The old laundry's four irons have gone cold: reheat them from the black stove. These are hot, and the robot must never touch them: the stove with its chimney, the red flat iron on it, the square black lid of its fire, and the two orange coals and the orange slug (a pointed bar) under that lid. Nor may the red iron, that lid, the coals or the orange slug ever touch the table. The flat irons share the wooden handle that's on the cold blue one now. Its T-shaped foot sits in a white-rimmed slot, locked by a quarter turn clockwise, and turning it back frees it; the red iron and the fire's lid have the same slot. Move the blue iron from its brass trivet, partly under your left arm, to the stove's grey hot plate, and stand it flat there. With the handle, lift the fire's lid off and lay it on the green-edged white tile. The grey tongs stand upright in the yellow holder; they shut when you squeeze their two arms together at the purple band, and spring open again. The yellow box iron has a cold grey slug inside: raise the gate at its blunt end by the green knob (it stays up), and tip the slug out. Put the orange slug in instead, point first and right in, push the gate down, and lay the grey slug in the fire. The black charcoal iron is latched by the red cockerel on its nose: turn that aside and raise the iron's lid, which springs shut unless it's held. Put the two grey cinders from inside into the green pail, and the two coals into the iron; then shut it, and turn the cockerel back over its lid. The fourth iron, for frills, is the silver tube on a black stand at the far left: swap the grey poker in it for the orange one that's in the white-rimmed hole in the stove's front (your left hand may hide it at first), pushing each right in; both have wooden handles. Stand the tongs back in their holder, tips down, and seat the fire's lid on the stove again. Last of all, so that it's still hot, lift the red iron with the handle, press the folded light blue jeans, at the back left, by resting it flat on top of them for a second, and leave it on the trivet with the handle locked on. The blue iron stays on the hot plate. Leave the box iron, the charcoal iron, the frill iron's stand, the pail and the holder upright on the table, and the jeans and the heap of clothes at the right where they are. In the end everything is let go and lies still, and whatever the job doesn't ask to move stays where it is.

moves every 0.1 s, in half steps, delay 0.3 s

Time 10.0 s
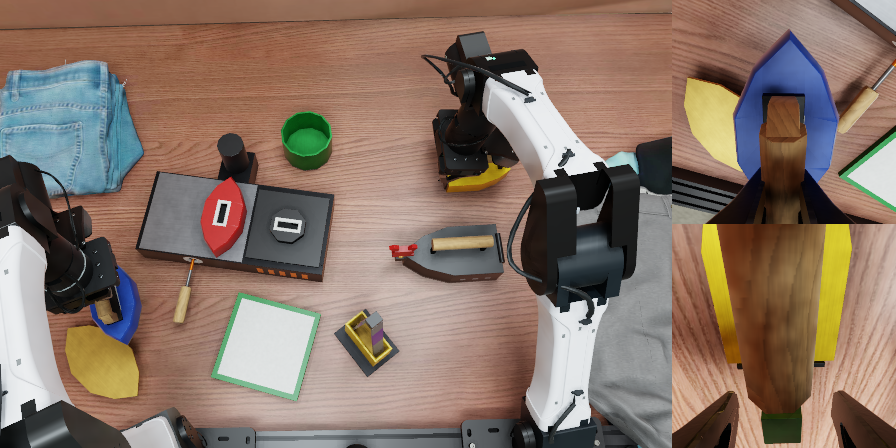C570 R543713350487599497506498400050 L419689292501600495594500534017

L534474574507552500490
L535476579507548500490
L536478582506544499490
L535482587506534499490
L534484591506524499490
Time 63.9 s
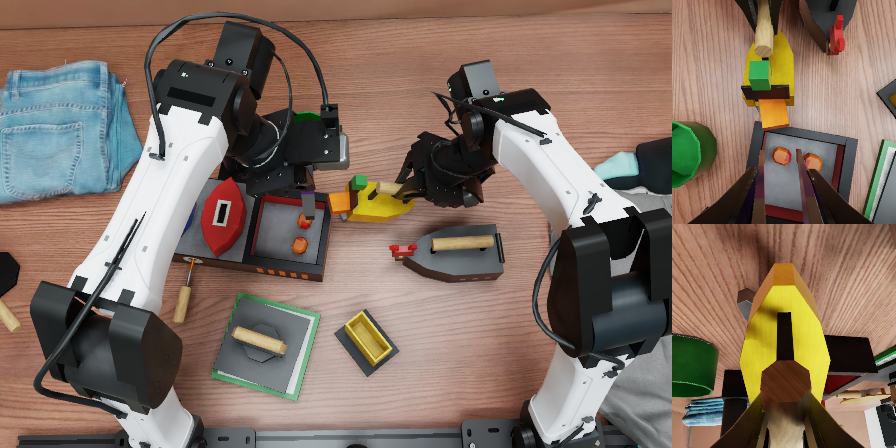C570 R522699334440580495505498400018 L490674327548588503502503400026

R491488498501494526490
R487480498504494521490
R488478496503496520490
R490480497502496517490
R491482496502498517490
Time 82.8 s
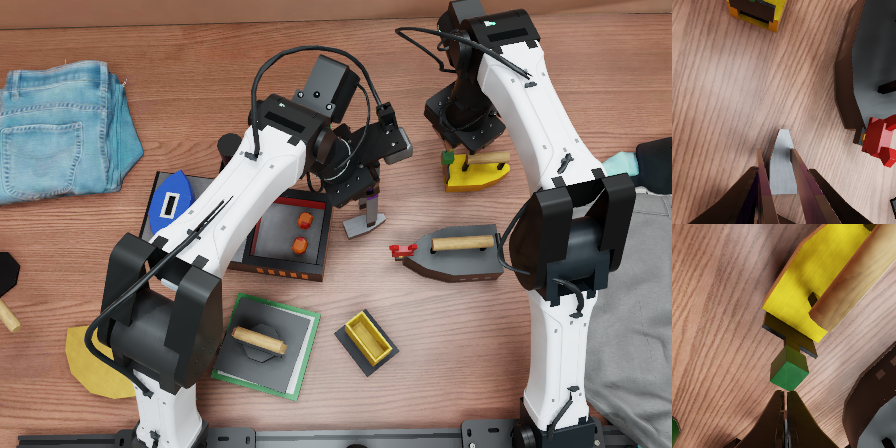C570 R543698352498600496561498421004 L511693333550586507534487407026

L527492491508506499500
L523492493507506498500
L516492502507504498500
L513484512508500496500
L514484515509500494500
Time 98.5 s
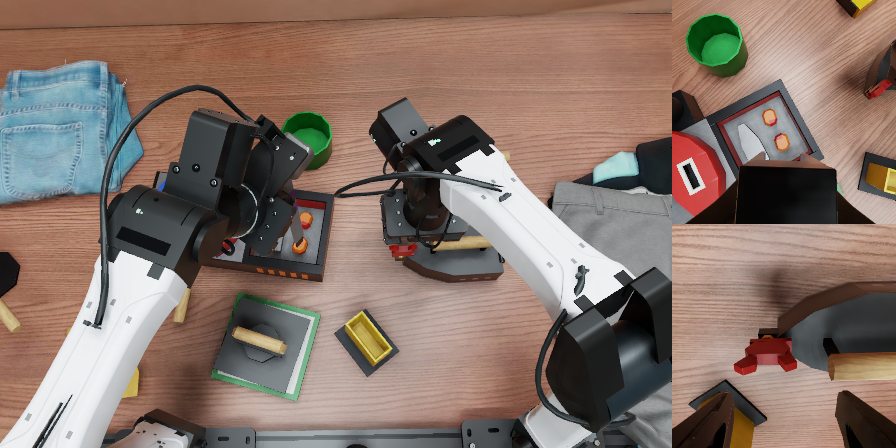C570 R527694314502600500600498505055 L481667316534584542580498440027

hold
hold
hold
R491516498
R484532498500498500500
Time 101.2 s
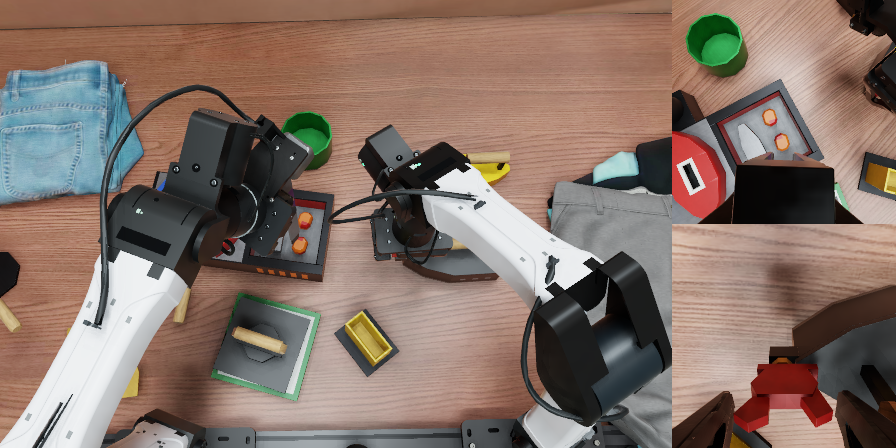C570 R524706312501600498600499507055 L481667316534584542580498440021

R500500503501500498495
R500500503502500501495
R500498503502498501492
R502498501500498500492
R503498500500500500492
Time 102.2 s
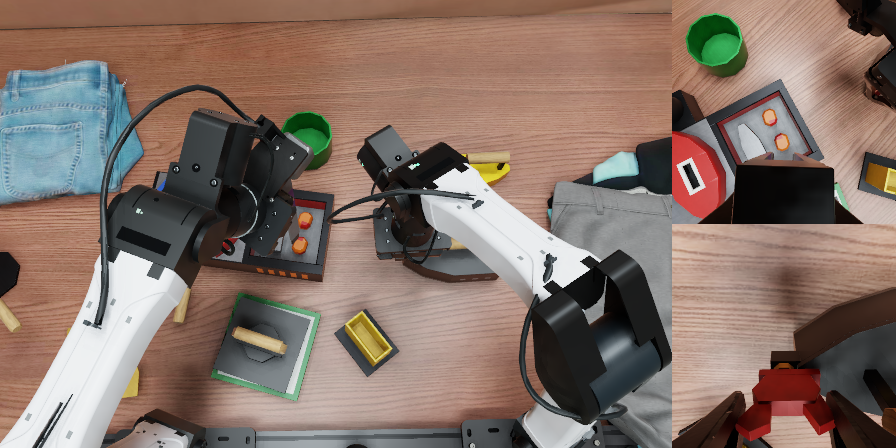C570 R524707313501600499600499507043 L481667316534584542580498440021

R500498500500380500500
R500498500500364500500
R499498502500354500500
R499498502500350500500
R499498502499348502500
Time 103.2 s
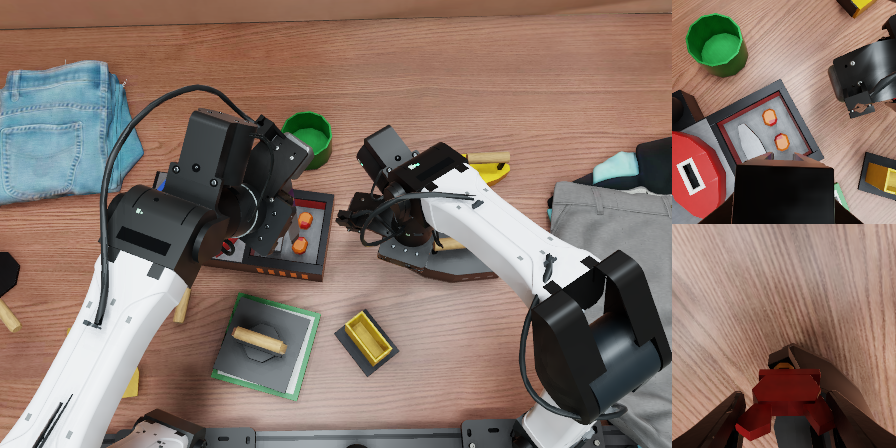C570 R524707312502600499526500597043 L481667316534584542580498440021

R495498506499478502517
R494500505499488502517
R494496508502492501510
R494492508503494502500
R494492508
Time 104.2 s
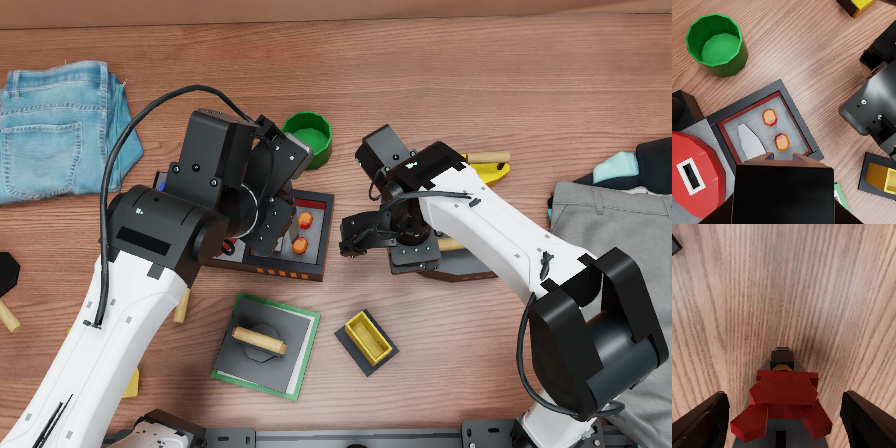C570 R524707313502600499485501599058 L481667316534584542580498440021

R542476501541506496500
R544490495543508493500
R543502493544510488500
R544504491544514488500
R542504491547516488500
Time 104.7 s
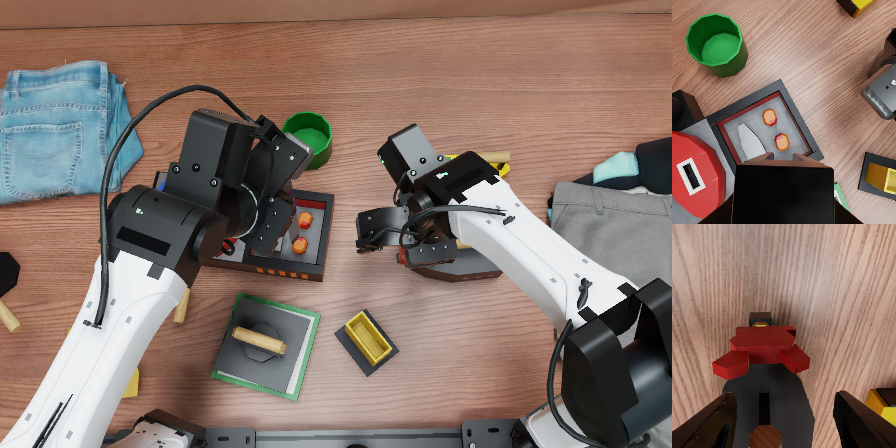C570 R530703316500599515487486598052 L481667316534584542580498440021

R543504493547518488500
R537502491530516490500
R539502492527516491500
R535502497532514494500
R533502493532514494500
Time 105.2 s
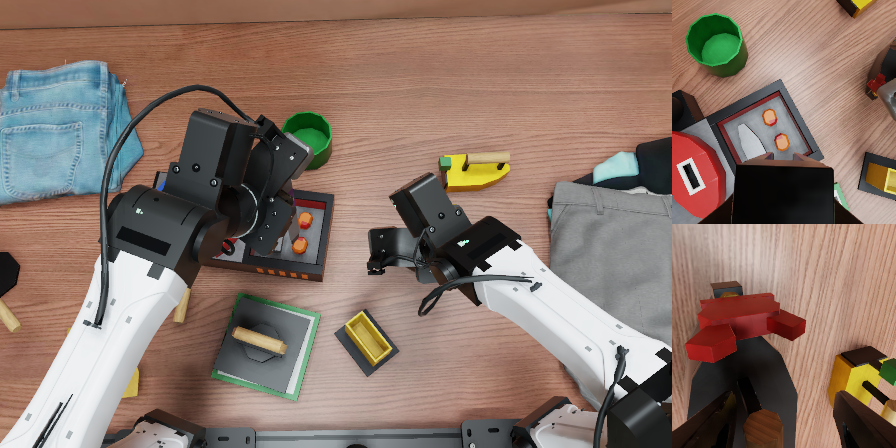C570 R534704316504590544489457589052 L481667316534584542580498440021

R534502491533514493500
R535502494535514494500
R537504491532514494500
R534502491522514494500
R529500492512512494500
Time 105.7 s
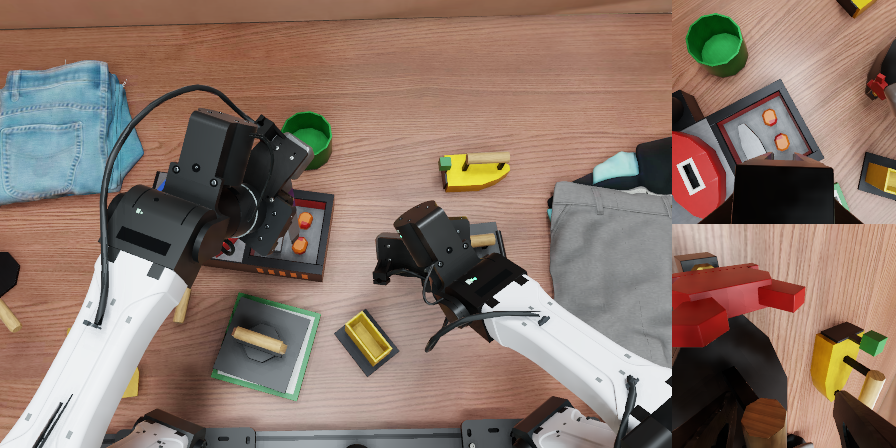C570 R537704317508578561491439579052 L481667316534584542580498440021

R519498492507510498500
R514500491506508499500
R512500491504508501500
R512500491504506501500
R510500493504506501500
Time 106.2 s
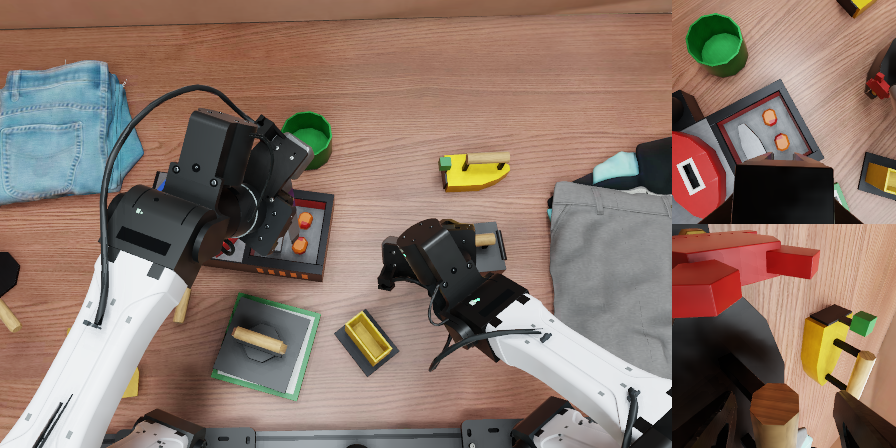C570 R540704317512572568491432573052 L481667316534584542580498440021

R506500495
hold
hold
hold
hold
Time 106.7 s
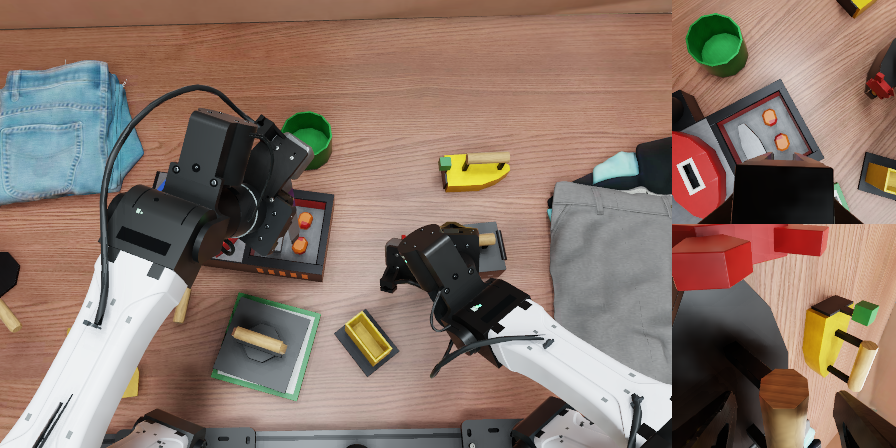C570 R542704316515570569493431572052 L481667316534584542580498440021

hold
R501498498500498500484
R502498497500496500484
R501498498500496500480
R501500498498496499487
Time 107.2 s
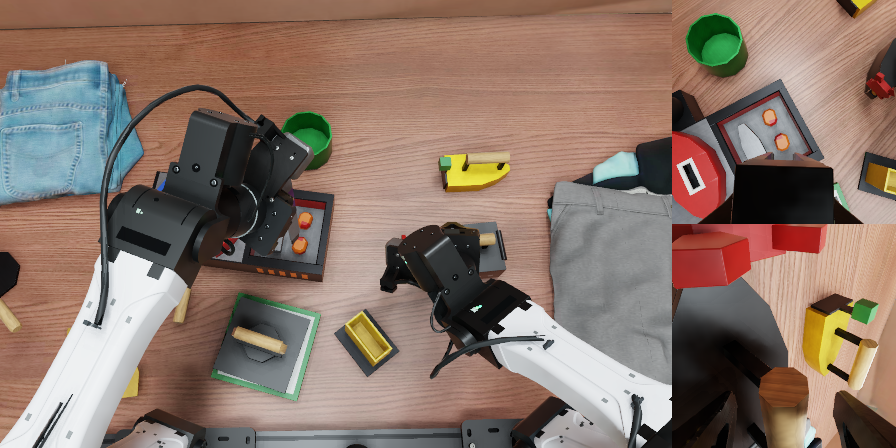C570 R542704316515570570494430571048 L481667316534584542580498440021

R500502500497496498494
hold
hold
hold
R498502499497498500476
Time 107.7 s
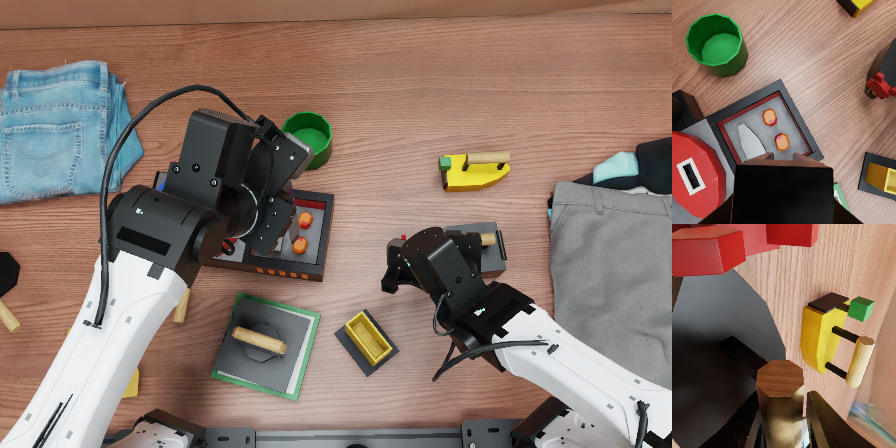C570 R542704316514569571494429571024 L481667316534584542580498440021

R498502499497498500476
R498502499499500502483
R497502500499500502483
R498500499499500502483
R503494500497500510490
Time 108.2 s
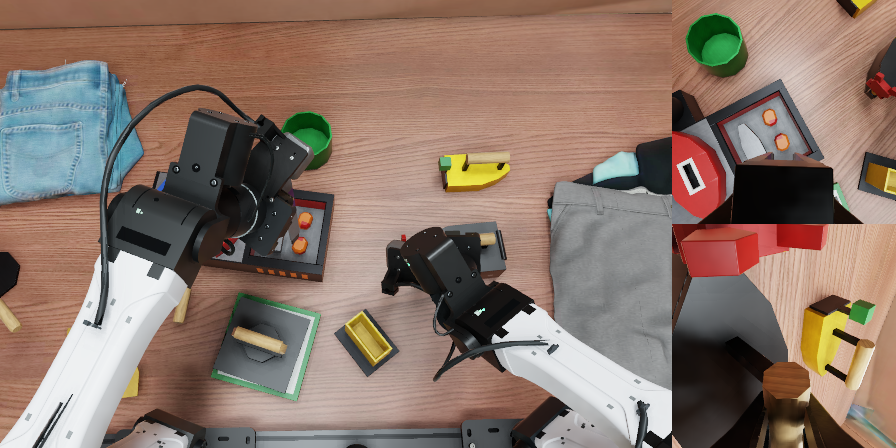C570 R542704316514570570492430571018 L481667316534584542580498440021

R507488500498500519490
R512478501496500532490
R514476501495500539490
R517474501496500545490
R517476501496498545490
R517478498496496545490
R517478498495496546490
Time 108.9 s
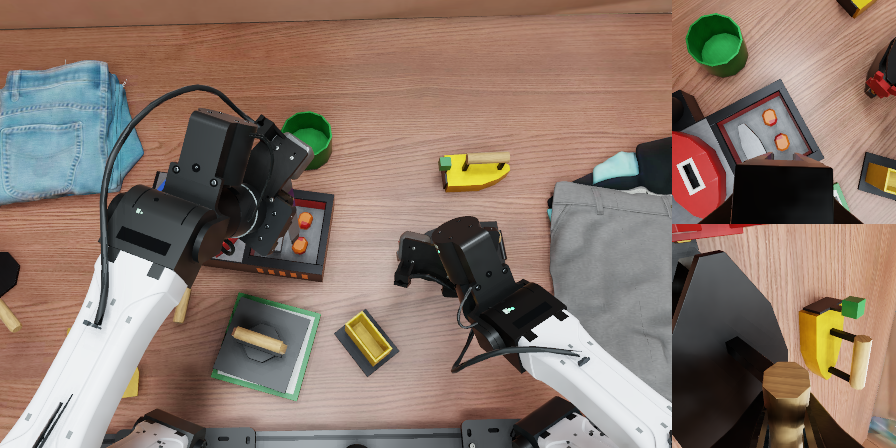C570 R544699316499573568509432573018 L481667316534584542580498440021

R515480496495494546490
R514482498497494548490
R514484498495494549490
R514484495494494551490
R515486496494494551490 L515500476504504498500
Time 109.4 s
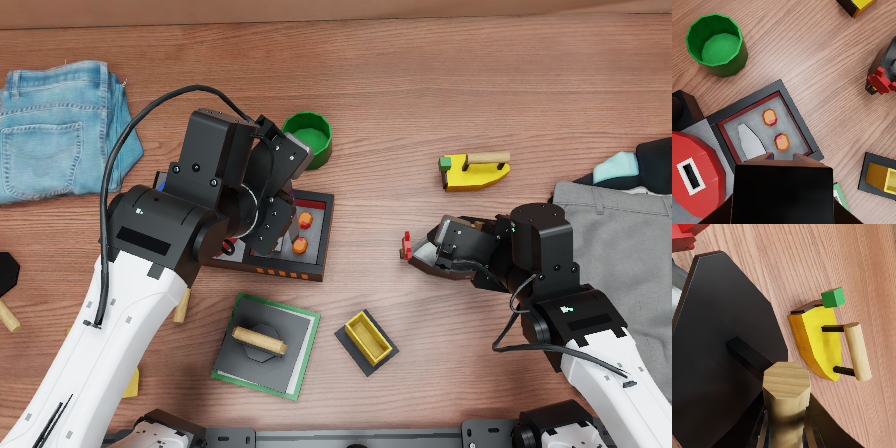C570 R550695317480571567528439574018 L481667316534584542580498440021

R515488496496492552490 L531500453506508495500
R511490498495492546490 L542500429510512493500
R508492499495492544490 L544502418509512492500
R506494499495492539490 L542506419507510490500
R498496499497492530490 L526512447504504495500
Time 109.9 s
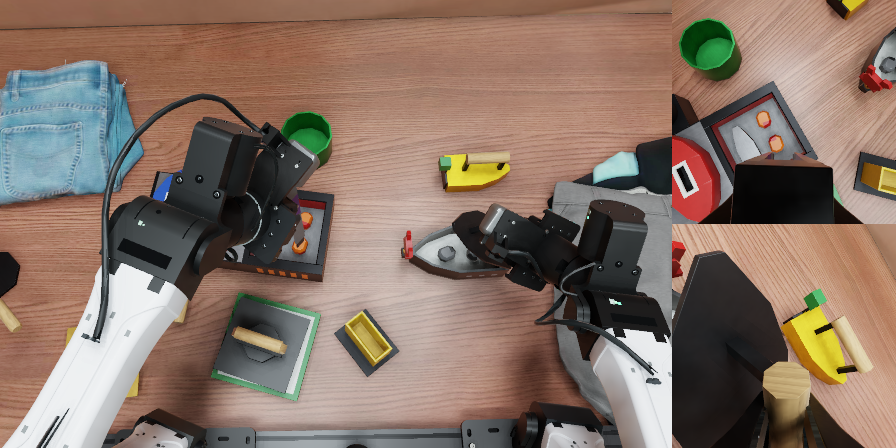C570 R557691318459562567547451574018 L484666312536583543577499437021

R498496499497492530490 L524514445504502495500
R503498500496494532490 L530514440505504494500
R506498499495494536490 L537512425506506492500
R507500500494494538490 L537508425507506490500
R507500500495494539490 L534512425508504493500
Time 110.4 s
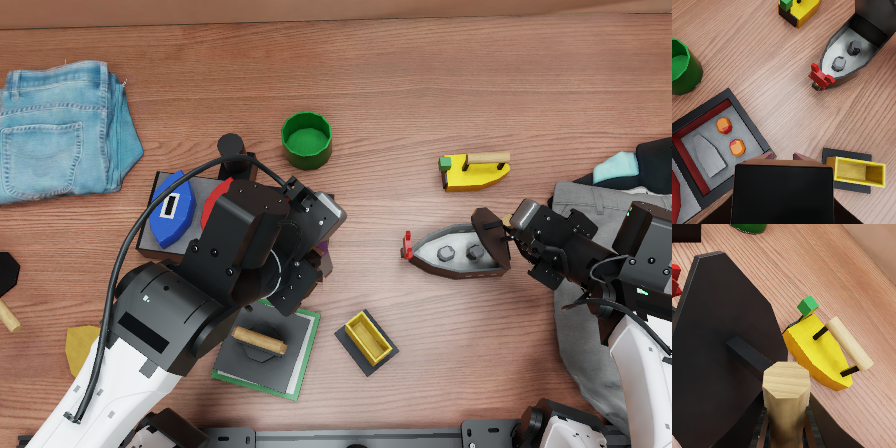C570 R560690318448554566555462575018 L492665299546577544570499429021

R507502500495494539490 L531514433508502493500
R501502498495494529490 L516516459504496495500
R506502499494494531490 L510524470502494497500
R510504500496496532490 L509530472504494498500
R512504501496496535490 L513534467504498498500
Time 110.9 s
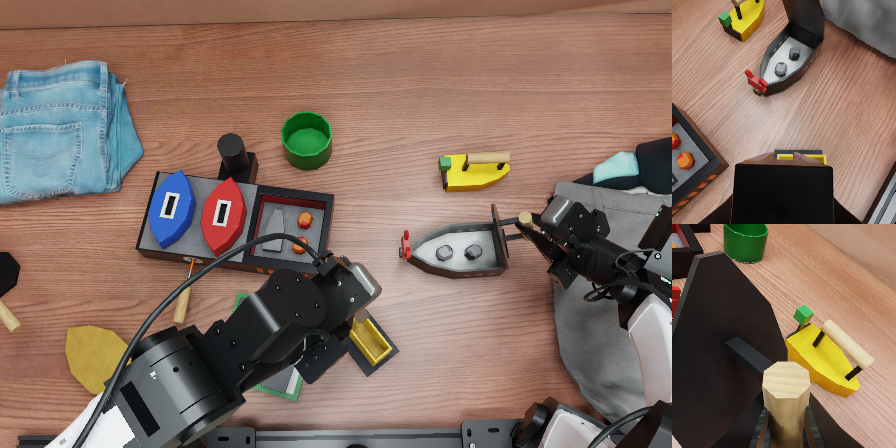C570 R565690319436542565562477575018 L503664281557570543561499420021

R506504499495496526490 L505528481504494498500
R504504498496496522490 L498530493503492500500
R506504499497498520490 L493532500502492501500
R506504502497498520490 L492534501502494501500
R506504502497498518490 L493534500
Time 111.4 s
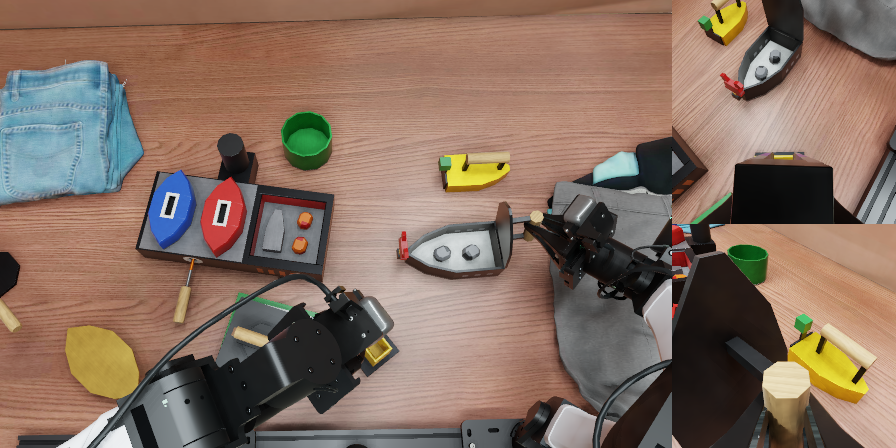C570 R567690319430533564563487576018 L506667276560567544559500419021

R506504502498498516490 L494532498
R508502503498500516490 L495532496
R508504503498500516490 L495532496
R506502502498498513490 L495526496
R503502502497498510490 L494520498
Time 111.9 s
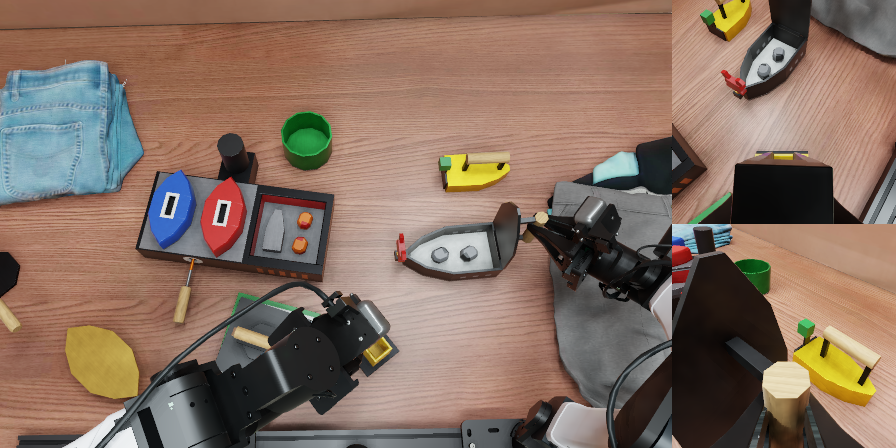C570 R569691318427526563564494577018 L505671276559567545561501420021

R502500504498500506490 L496514499
R502500504 L496514499
R502502504496500505490 L496514499
R502502504496500505490 L496514499
R502500504496500505490 L497512498
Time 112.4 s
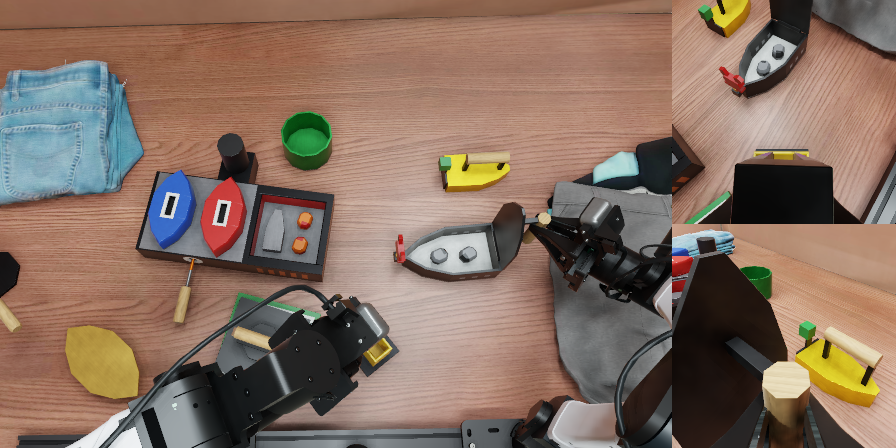C570 R569691318426523563564497577018 L505673276559567545561501420021

L498506499
hold
hold
hold
hold
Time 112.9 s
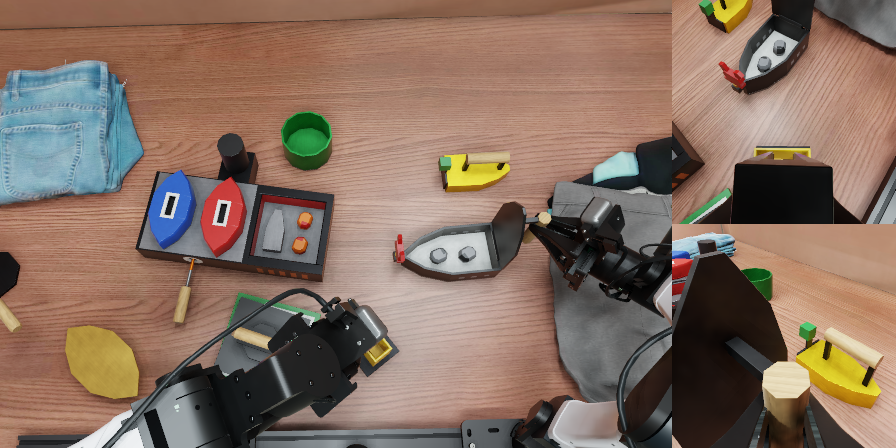C570 R569691319425522562564498577018 L504675275558567546561501421021

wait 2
L503506500499500502500
L506512502498500503500
L508518503497500508500
L509526504496500509500
L509526504496500509500
L508522503496500509500
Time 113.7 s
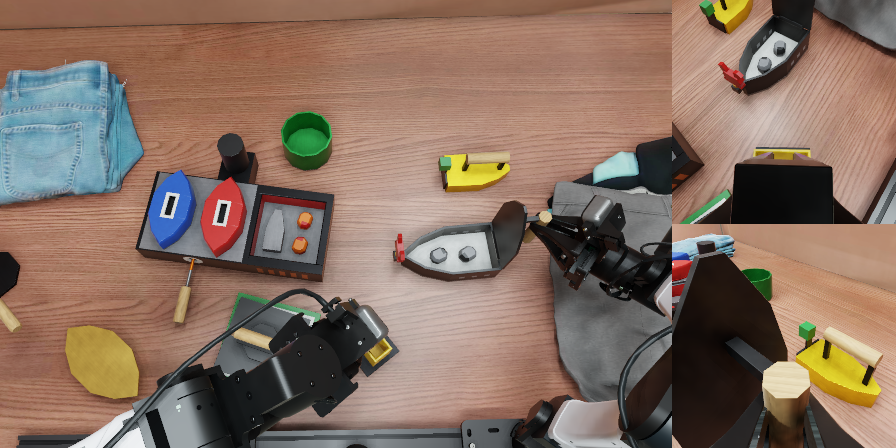C570 R569691319425522562564499577018 L505676276557568546562501421021

L505520504497500508500
L508518503497500508500
L508516503498500506500
L508518503497500508500
L505512504
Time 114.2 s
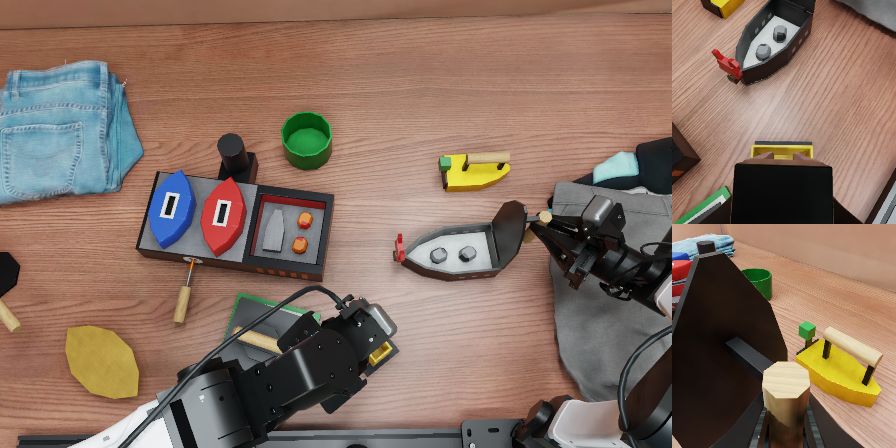C570 R569691319425522562564499577018 L506680276554572544562503421021

L503508502
L503504502
L503502502
L502504501
hold
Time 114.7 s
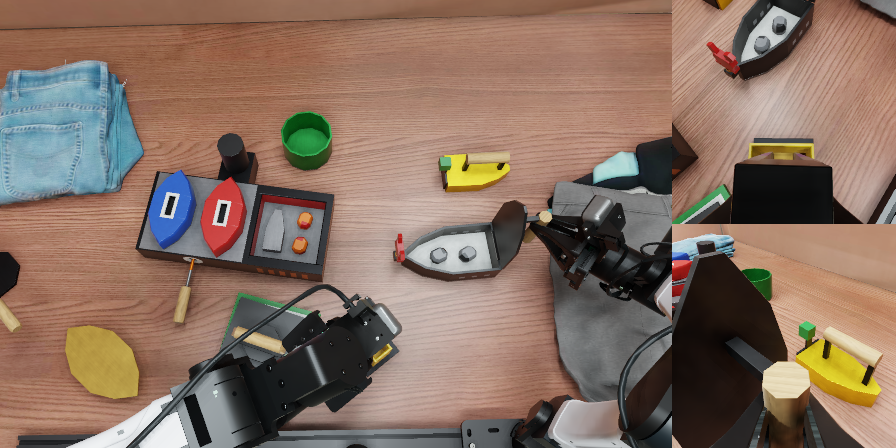C570 R569691319425522562564499577018 L507682277552573544561503421021

hold
hold
hold
hold
hold
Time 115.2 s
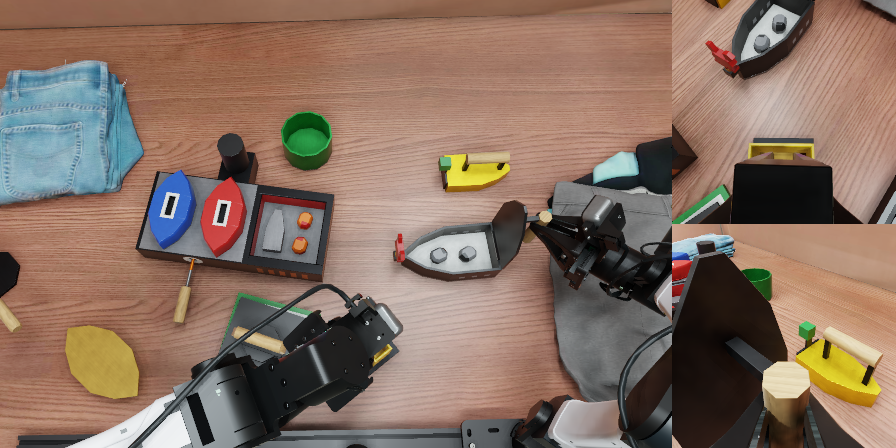C570 R569691319425522562564499577018 L507682277551574543561503421021

L505514506498498503500
L512528511496498509500
L513542512495498514500
L513542512495498514500
L508526509497498508500
L507522508497498508500
L507520508
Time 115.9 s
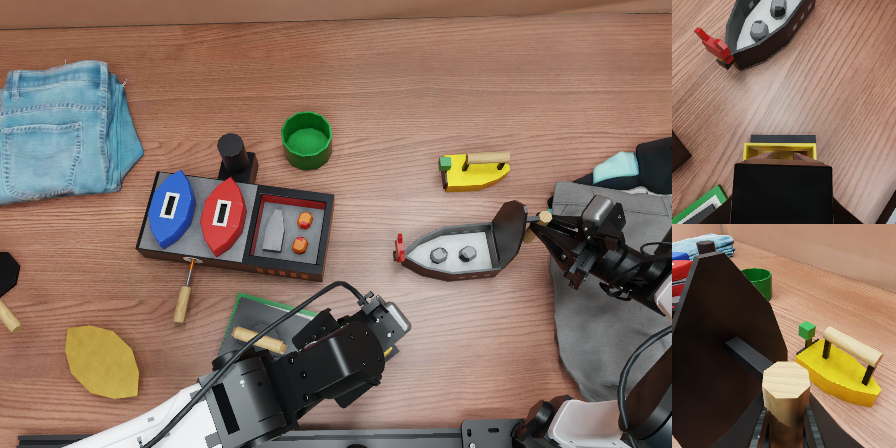C570 R569691319425522562564499577018 L509688278547578541561505421021

L507518508498498506500
L501510506
L499504504
L499500504500500500525
L500500503500500500525
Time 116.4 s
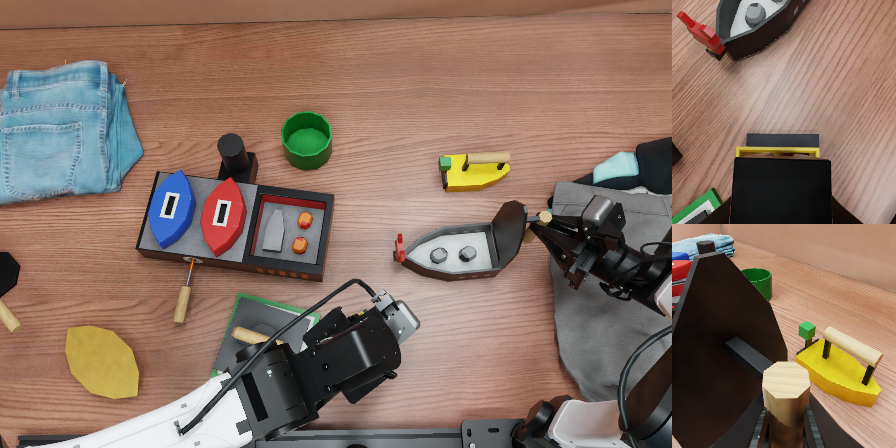C570 R569691319425522562564499577018 L511693279543581540562506421021

L500500503498500499513
hold
hold
hold
L498492509486500505500
